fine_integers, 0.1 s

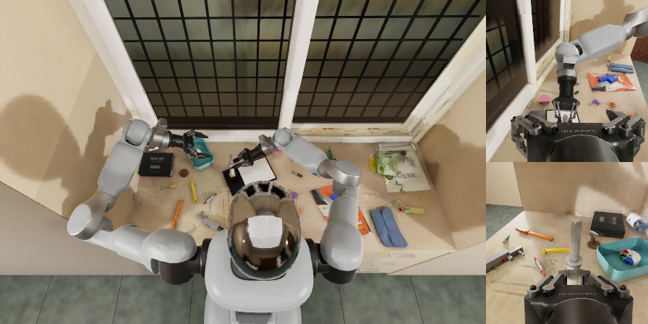R 515 109 134, -19 84 -50, 98 22 0, 20. L 490 185 344, 15 -85 -51, -97 -22 8, 102. Camera -151 26 1309, 50 2 -86, 0 -100 -2
51465,10940,13375,-13736,-17200,-7937,2028,49018,18493,34425,18009,-13752,9479,10180

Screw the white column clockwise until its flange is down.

51194,11052,13269,-15392,-16129,-8916,1510,49019,18492,34436,18006,-13746,9472,10180
